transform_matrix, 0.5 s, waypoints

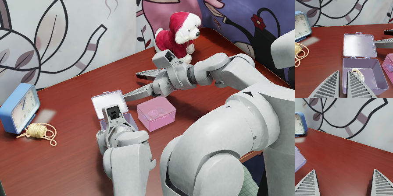R 481 -53 31, 74 44 -51, 51 -86 0, 118. L 331 133 56, 76 -19 -62, -22 -97 3, 16. Base. Camera -455 547 1004, 60 -43 -68, -58 -81 0
right matrix: 0.435 0.510 0.742 0.481 0.258 -0.860 0.440 -0.053 0.862 0.000 -0.506 0.031; gripper: 0.118
left matrix: 0.605 -0.225 0.764 0.331 -0.116 -0.974 -0.195 0.133 0.787 0.030 -0.616 0.056; gripper: 0.016
base: 0.000 0.000 0.000

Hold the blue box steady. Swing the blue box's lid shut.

right matrix: 0.435 0.510 0.742 0.483 0.259 -0.860 0.439 -0.048 0.862 0.001 -0.507 0.031; gripper: 0.119
left matrix: 0.603 -0.224 0.766 0.334 -0.117 -0.974 -0.193 0.133 0.789 0.027 -0.614 0.054; gripper: 0.017
